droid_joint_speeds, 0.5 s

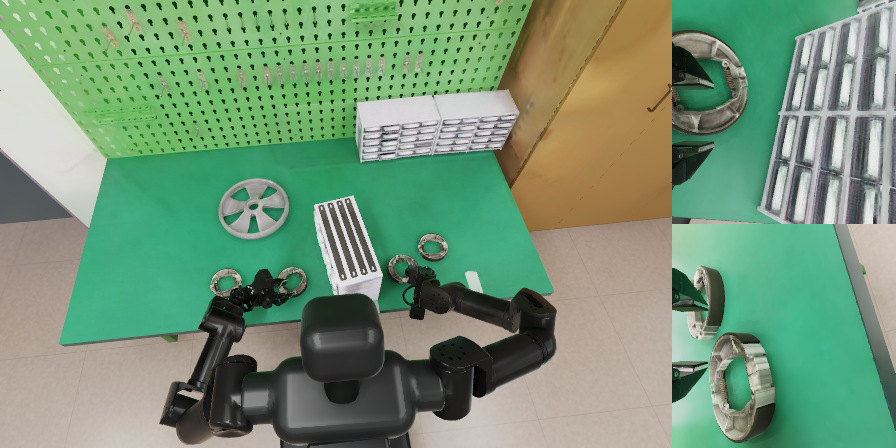R joints -48 -67 90 -111 78 3 54, 459 -312 67, 65 -16 -74, 25 97 0, 45. L joints 9 36 -11 -107 7 25 -48, 417 170 64, 40 -71 -57, -87 -49 1, 45. Camera -119 5 1371, 52 -2 -85, -6 -100 -2

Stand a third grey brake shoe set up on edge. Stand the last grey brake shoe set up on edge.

[0.00, -0.03, 0.01, -0.03, 0.05, -0.04, -0.05, 0.57, -0.03, -0.02, -0.04, -0.01, -0.02, 0.03, 0.01, 0.57]
